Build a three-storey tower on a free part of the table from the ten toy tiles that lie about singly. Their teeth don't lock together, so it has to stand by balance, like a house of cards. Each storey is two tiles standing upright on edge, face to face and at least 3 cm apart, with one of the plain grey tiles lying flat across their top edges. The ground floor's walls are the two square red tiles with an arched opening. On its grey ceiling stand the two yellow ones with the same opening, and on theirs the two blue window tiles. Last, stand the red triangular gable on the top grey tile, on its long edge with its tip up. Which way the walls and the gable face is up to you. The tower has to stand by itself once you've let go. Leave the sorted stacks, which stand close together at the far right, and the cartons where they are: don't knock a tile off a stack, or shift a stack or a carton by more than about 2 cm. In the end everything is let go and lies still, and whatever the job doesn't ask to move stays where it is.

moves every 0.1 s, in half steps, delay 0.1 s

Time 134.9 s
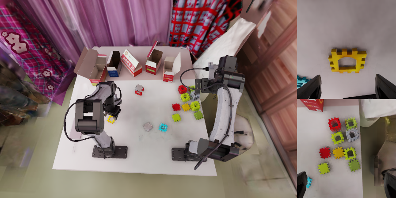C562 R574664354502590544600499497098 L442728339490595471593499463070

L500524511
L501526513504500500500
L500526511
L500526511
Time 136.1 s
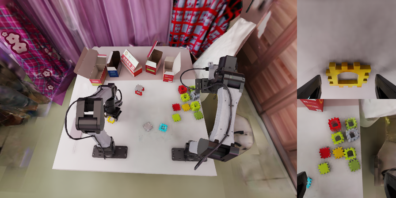C562 R574664354502590544600499497098 L442733339490596473593500463070

L500524509
L500524509
L500500500
hold
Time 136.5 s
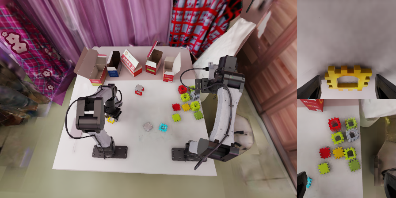C562 R574664354502590544600499497098 L442734339490596473593500463070

L500498500
hold
L500500500500500500495
L500500500500500500495
L500500500500500500494
L500500500500500500494
L500500500500500500494
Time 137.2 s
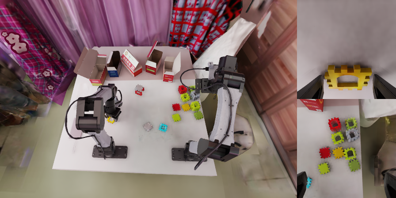C562 R574664354502590544600499497098 L442734339490596473593500463063

L501500502500500500494
L501500502500500500494
L501500502500500500494
L499500503500500500494
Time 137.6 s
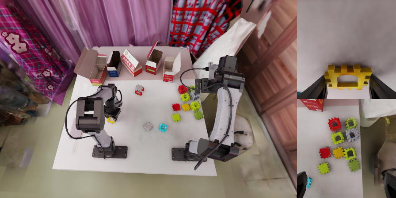C562 R574664354502590544600499497098 L442734339490596473593500463054

L499500503500500500494
L499500503500500500494
L501500502500500500495
L501500502500500500495
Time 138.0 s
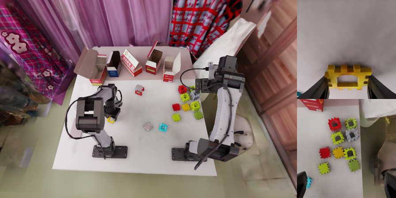C562 R574664354502590544600499497098 L442734339490596473593500463050

L501492502502500499507
L499486503504500498500
L503470507511500495500
L508458512518500492500
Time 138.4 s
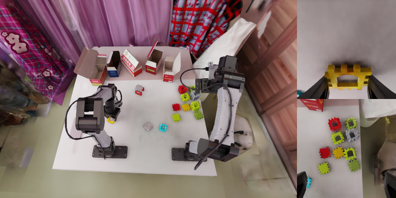C562 R574664354502590544600499497098 L442733338490596473593500463051

L515450524527500488500
L523448531535500485500
L535456544539500480500
L546464554545500478500
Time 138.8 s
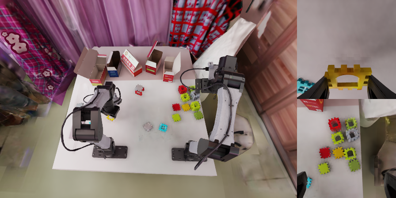C562 R574664354502590544600499497098 L443725341493599487593502463051

L553470564550502475500
L558474571554502474500
L562474575555500471500
L562470580557500470500
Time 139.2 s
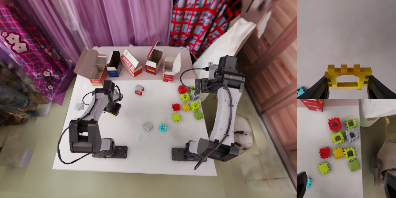C562 R574664354502590544600499497098 L449720346501600509593502462051

L562466586560498471500
L563462588561500471500
L565458592563500470500
L564454594563500470500
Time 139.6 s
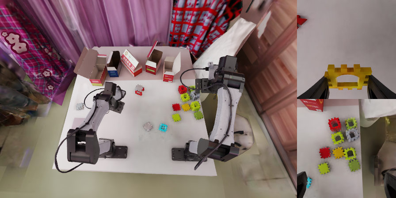C562 R574664354502590544600499497098 L456717354511594532593501462051

L564448596565500469500
L564442596567500468500
L564436596569500469500
L565430598571500468500
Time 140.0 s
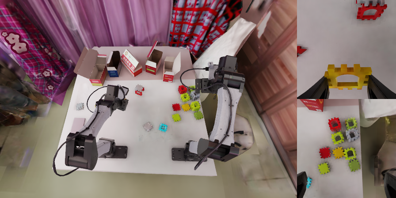C562 R574664354502590544600499497098 L463715362520583552593501462051

L565422598573500468500
L563416599575500467500
L561416598575500467500
L557414595574498469500
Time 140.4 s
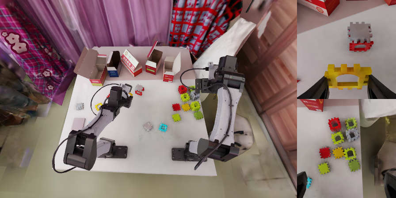C562 R574664354502590544600499497098 L471712371529564571592500462051

L558408590576498469500
L557398589579498467500
L554394583581498466500
L552390578580498464500
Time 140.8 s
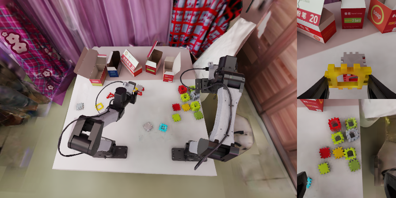C562 R574664354502590544600499497098 L479710382535543583592500461051

L544388566575498467500
L539388553569498469500
L528398542557498475500
L523412536546500480500
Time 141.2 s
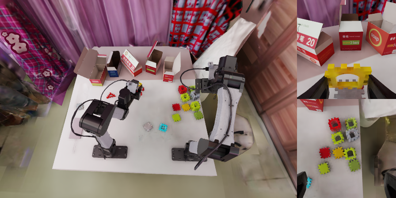C562 R574664354502590544600499497098 L485707390537522590592501462051

L517438528528500485500
L514464522516500491500
L513478518510500493500
L514488516505502496500
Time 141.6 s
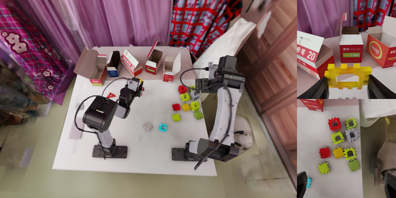C562 R574664354502590544600499497098 L487703393537513592593501462051

L513496514503502497500
L513498514501502497500
L513498514501502497500
L512494512
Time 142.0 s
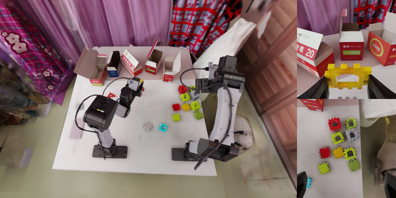C562 R574664354502590544600499497098 L487705394537517591593501463051

L512492512505502496500
L513494514505502496500
L513488514507502495500
L512482512508502494500
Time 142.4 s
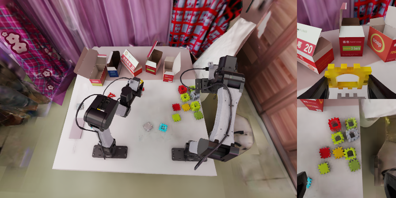C562 R574664354502590544600499497098 L487708394537521591593501463051

L511478510508502494500
L511476510510502493500
L511474510510502493500
L512470512512502492500
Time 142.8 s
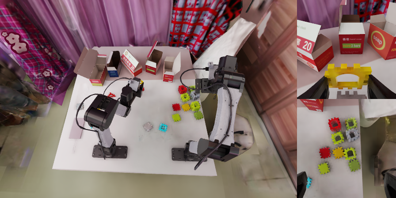C562 R574664354502590544600499497098 L487709394536523590593501462051

L512470512512502492500
L512470512512502492500
L512470512512502492500
L512470512514502492500
L512468512514502492500
L512468512514502492500
L512468512514502492500
L512468512514502492500
L512468512514502492500
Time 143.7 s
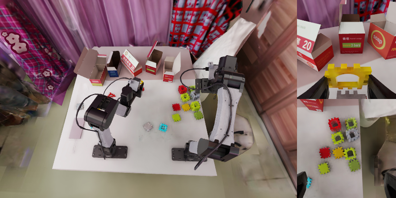C562 R574664354502590544600499497098 L487709394536523590593501463051

L511470510512502492500
L508472508513500494500
L506478504509500496500
L503482503507500497500
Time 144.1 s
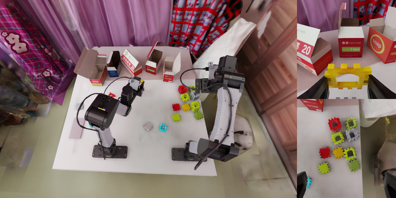C562 R574664354502590544600499497098 L488708395537520591593500462051

L501486502507500497500
L501486502507500497500
L501486502505500498500
L501488502
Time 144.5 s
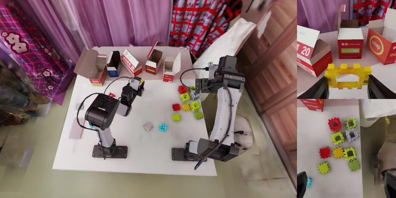C562 R574664354502590544600499497098 L488707396537519591593500462051

L501488502
L501488502
L501492502
L500496500502500499500
L500502500500500500500
L499506498496500502500
L499510498
L498514496495500502500
L500516496493500503500
L500516496493500503500
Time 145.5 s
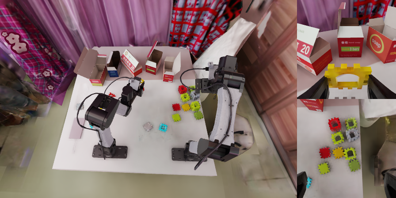C562 R574664354502590544600499497098 L488708395537521590593500462051

L500520496491500504500
L500518496493500503500
L500514496493500503500
L500516496493500503500
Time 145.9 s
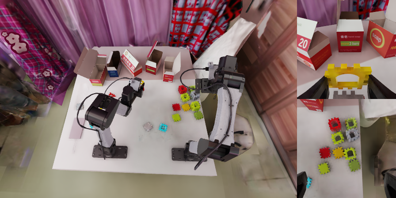C562 R574664354502590544600499497098 L488711395537525589592500462051

L498518496493500503500
L499510498
L499508498
L499508498496500502500
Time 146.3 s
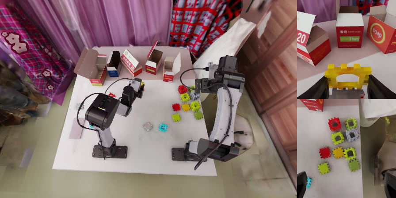C562 R574664354502590544600499497098 L488713394537529589592500462051

L499506498
L499506498
hold
hold
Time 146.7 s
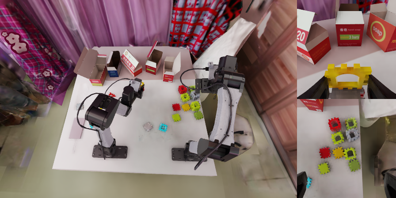C562 R574664354502590544600499497098 L488714394537530588592500462051

hold
L500500500500500500520
L500500500500500500520
L500500500500500500512
hold
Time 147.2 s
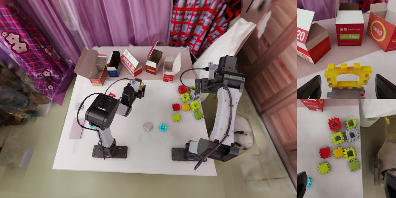C562 R574664354502590544600499497098 L488714394537530588592500462070

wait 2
L498494496
L496490491
L489480476
L485468465
L471456449496502502500
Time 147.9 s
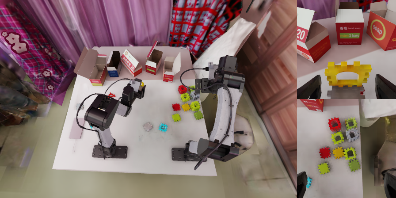C562 R574664354502590544600499497098 L488714393536531588592500462070

L461454443491504504500
L447464436480508509500
L436482434469512514500
L450512446467512515500
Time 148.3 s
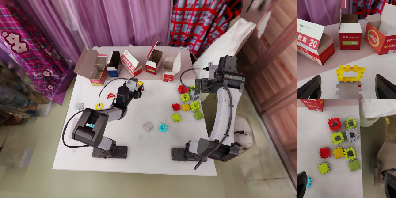C562 R574664354502590544600499497098 L482701386537530588592499461070

L454524441459518520500
L454520441455522522500
L453504449462520519500
L450492441462522519500
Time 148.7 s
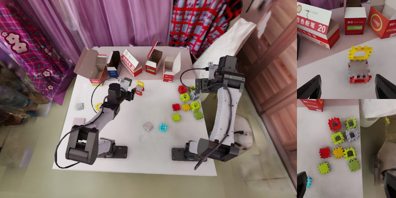C562 R574664354502590544600499497098 L472700380537547580591500458070

L450500432457526521500
L458506435460524518500
L455504433461526520500
L452510427455528522500
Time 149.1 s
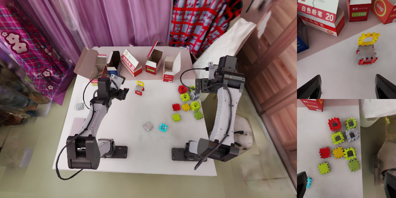C562 R574664354502590544600499497098 L463696375536562570588501453070

L440516435452528526500
L442526438449528527500
L446544438446530526500
L446548438445528529500
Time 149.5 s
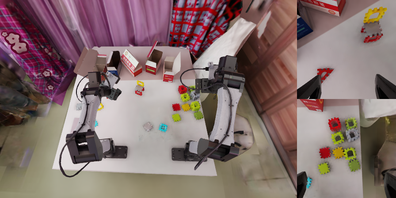C562 R574664354502590544600499497098 L452696371532579553584502446070

L440544443448526532500
L437540447451524533500
L435540452452524534500
L434542455453522536500
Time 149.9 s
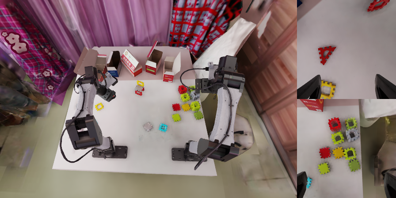C562 R574664354502590544600499497098 L443702367524593530578500437070

L434544459453522536500
L431546463453520538500
L428546466454520540500
L429546468454518540500
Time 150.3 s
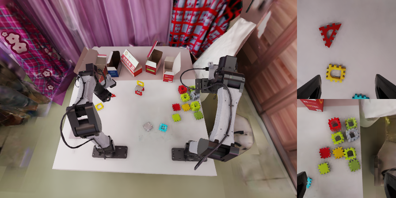C562 R574664354502590544600499497098 L434709366507599509571501430070

L432546469456518539500
L435544472460518538500
L453528473468514527500
L463526475475512522500
